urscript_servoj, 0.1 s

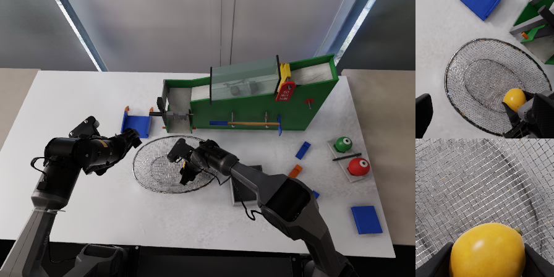R joints 52 126 -93 8 42 -18, 311 101 46, 16 30 -94, 89 -46 0, 58. L joints -6 66 -61 -4 63 -45, 270 268 252, 42 -6 -91, 56 -77 31, 95. Camera 3 0 875, 46 5 -89, 6 -100 -2
servoj([0.9098, 2.1957, -1.6230, 0.1424, 0.7278, -0.3177]) # right
rq_move(107) # right
servoj([-0.1055, 1.1553, -1.0567, -0.0751, 1.1042, -0.7781]) # left
rq_move(12) # left

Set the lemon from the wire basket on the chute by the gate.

servoj([0.9017, 2.1302, -1.6872, 0.1292, 0.8630, -0.3024]) # right
rq_move(121) # right
